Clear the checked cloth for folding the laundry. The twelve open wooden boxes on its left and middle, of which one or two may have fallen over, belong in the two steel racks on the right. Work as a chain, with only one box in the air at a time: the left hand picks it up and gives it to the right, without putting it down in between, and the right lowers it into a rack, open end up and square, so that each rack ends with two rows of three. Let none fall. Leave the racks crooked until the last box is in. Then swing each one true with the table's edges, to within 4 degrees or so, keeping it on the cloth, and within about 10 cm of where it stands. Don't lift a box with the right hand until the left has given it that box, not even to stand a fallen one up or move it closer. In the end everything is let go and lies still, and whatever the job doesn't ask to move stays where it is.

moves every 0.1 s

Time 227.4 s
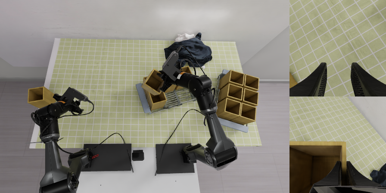C569 R524663337450567555557477579006 L416691314507587550586521453029

R548502495495517500495 L465504508498486495500
R546505495495517500495 L466503508499487495500
R546508494494517500495 L464503508499486495500
R546510494493518500495 L462504509499486495500
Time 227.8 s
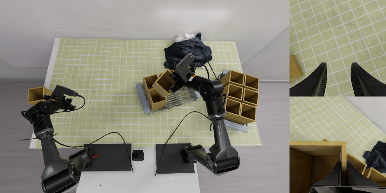C569 R538664335461570560570481568006 L405693315503587549593516467029

R544511494494517500495 L463504508499486495500
R543516495493517500495 L461504508500486494500
R542520495493517500495 L458504509500485494500
R538520495493516501495 L461504509501486495500
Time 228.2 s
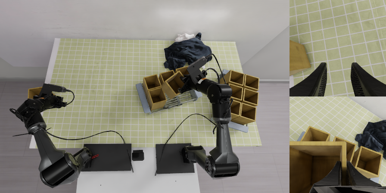C569 R552668334471574561582486556006 L392694317500588548598510482029

R534526495492516501495 L460504508501486495500
R531532495491516501495 L458505508501485494500
R527534496491515501495 L458505508501485494500
R519538502492514501495 L459507508501485494500
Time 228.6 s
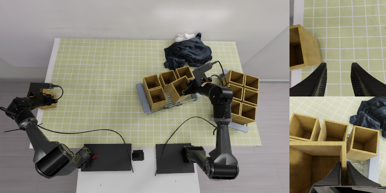C569 R559676332479579557589492545006 L381696318497588548600506496029

R512537507493513502495 L461507508501486495500
R507535509494512502495 L465507507501488495500
R504532510494510502495 L469507506501490496500
R502523507496506501495 L480504505501493497500
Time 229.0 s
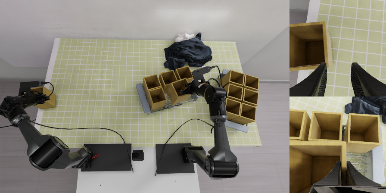C569 R562687333484583553595497532006 L369699319494588547599501511029

R501519506498504500495 L486506506501495498500
R500518506498503500495 L490507507501496498500
R499518507498503500495 L490508507501497498500
R500517506 L490507506501497499500
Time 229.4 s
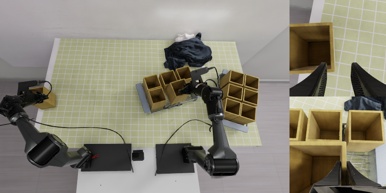C569 R561691335485584552595499530006 L366701320494588547599499514029

R500516505 L491505506
R500514505 L492505505
R500514505499502500495 L492505505501498499500
R500514504 L492505505501497498500
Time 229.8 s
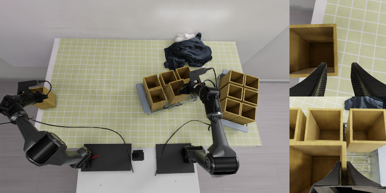C569 R560694336485584552596499529006 L365703321494588547599499515029

R501513504 L493505504501498498500
R501510503 L494503503
R502507502 L496501503
R502506502 L496500503
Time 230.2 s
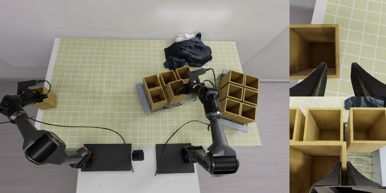C569 R560696336485584552596500528006 L364704322494588547599498516029

R502506501 L496500502
R502506501 L497501502
R502505501 L498500501
R501503501 L498500501
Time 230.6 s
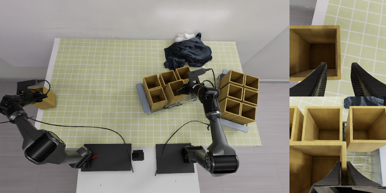C569 R560697336486584552596499528006 L363704322494588547599497517030

hold
hold
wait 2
R498502502 L500508505500499501500
R496503504 L500516511500498501500
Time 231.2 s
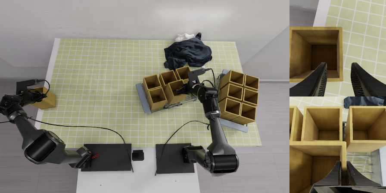C569 R560698337486584552596499528006 L362704323493587548598498518030

R495505505 L499525515
R496507505 L501532516
R497508504 L501529513
R498509503 L502524510
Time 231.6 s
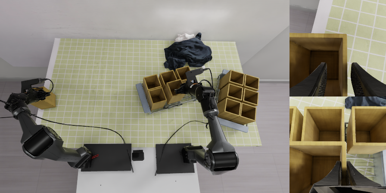C569 R558700338486585552596499528006 L361713328491587548598499520030

R499513502 L503517507
R500518501 L504513505
R500521501 L504509502
R500520501 L505506500
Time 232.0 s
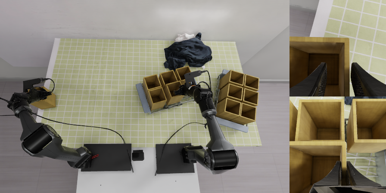C569 R559706338487585551596499527006 L360715330491587548598499520030

R499516501 L505505499
R498512501 L505505499
R498509501 L505505499
R498508501 L505505499
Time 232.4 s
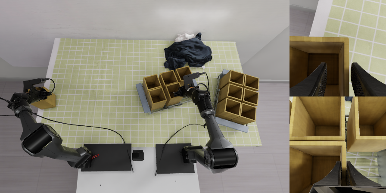C569 R559711338487585551596498527006 L361716330492587548598499520030

R499508501 L505504499
R499507501 L503502500
R498506501
R499506501
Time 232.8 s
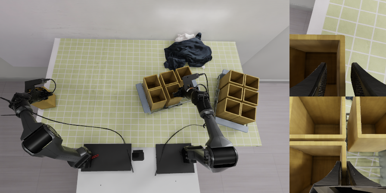C569 R559713338487585552596498527006 L362717330492588547598498519030

R499504500
R499502500
hold
hold
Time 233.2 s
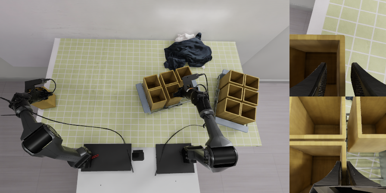C569 R559714339487584552596499527006 L362717330492588547598498519030

hold
hold
hold
hold
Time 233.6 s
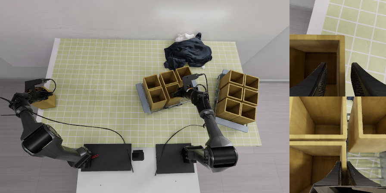C569 R558714339486584552596499528006 L362717330492588547598498519030

hold
hold
R500501499499500500525 L500500500500500500471
R500501499499500499525 L500500500500500500471
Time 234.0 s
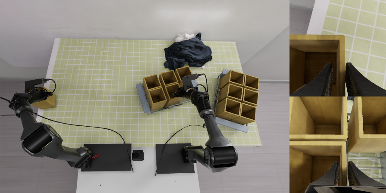C569 R558714339486584552596499528021 L362717330492588547598498519011

R500501499499500499517 L500500500500500500485
L500500499500500500495
L500500499500500500495
L500500499500500500495
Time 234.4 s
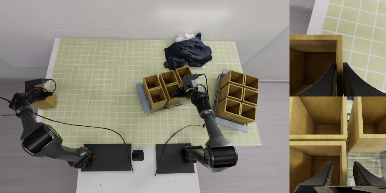C569 R558714339486584552596499527030 L362717330492588547598498519006

hold
R501494496 L500491499
R502488492 L500482499
R504478485 L508470499501503500495
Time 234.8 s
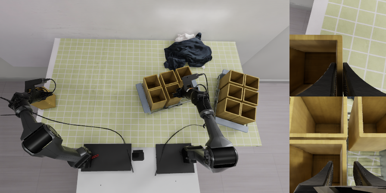C569 R558712337486585551596499528030 L363716329494588546598497518006

R505469480 L515458500502505502495
R499468481502496500500 L525459500503510505495
R493470484503493499500 L534464501503513507495
R489474487503491499500 L537472501503515507495
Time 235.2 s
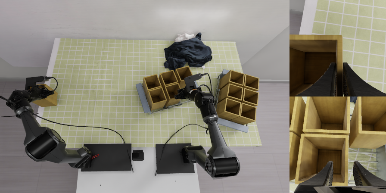C569 R558703333485584552595497532030 L371706329497588548600499509006

R483477490503489499500 L540480499502516507495
R479480492504487499500 L542484498502517506495
R479483494504487499500 L538486499502516506495
R478484495504487499500 L539487499502517506495
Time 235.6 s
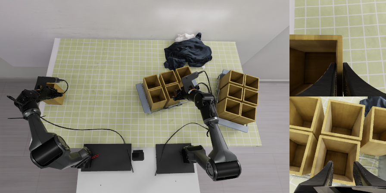C569 R553698331480583552590494544030 L384703329501587549599504491006

R477484496504486499500 L541487499503517506495
R478486496504488499500 L538487499503516506495
R477486496504487499500 L538488498503516505495
R476487497504487499500 L540488498504517505495
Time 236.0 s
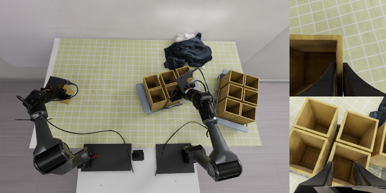C569 R546693330474581553582490556030 L397701329506587549596508473006

R478488497504488499500 L536489498504515505495
R477490497503487499500 L538489498504516505495
R476491498503486498500 L540489498504517505495
R478493498503487498500 L536490498504515505495
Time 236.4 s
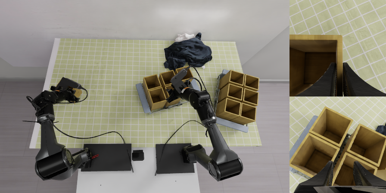C569 R539690330468579552573486567030 L410700329512586549589512456006

R477493498503487499500 L537490497504516505495
R475493499503487499500 L538490496504517505495
R477493499503488499500 L533491497504515505495
R476493498503487499500 L534491496505515505495
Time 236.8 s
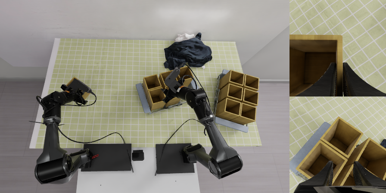C569 R532688330462578551563481575030 L422699328518586548579516441006

R475493498503486498500 L537491496505517505495
R478494498502488498500 L532491497505515504495
R477494498503488498500 L533490497506515504495
R475494498503487499500 L536490496506516505495
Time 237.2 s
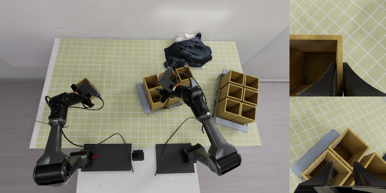C569 R525685330458577548552477582030 L434699326524586545567519428006

R477495498503488499500 L532490497506515504495
R476495498503487499500 L533490498506515504495
R474494498503486498500 L536490497507516504495
R477495498503488499500 L531490498507514504495
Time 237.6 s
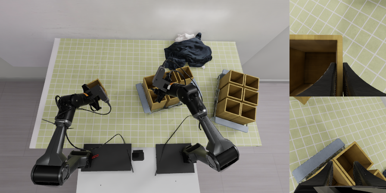C569 R517684330453576545539472588030 L446699324529586541552522418006

R476495498503487499500 L532489498508515503495
R474495498503486498500 L535489498508517503495
R477495498503488499500 L531488499508515503495
R476496498503487499500 L534489498508515503495
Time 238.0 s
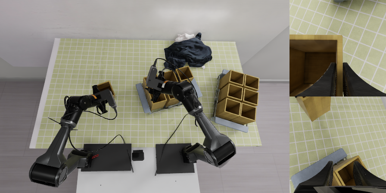C569 R510682331448575541526468591030 L458699321534586538536525410006

R474496498503486499500 L537489499508516503495
R476497498503488499500 L533489501508514502495
R477497497503488499500 L532488501508514502495
R478498498502489499500 L530488501508513502495
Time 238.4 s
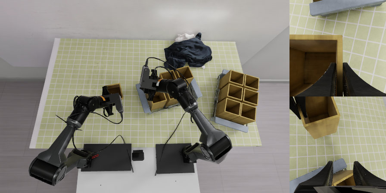C569 R502681331444574537513463592030 L468699319537586534520529406006

R480497498502489499500 L528488502508512501495
R483498497502491499500 L524489503507510501495
R486501498501493499500 L520489504507508500495
R487503499500496500500 L517489504507507500495
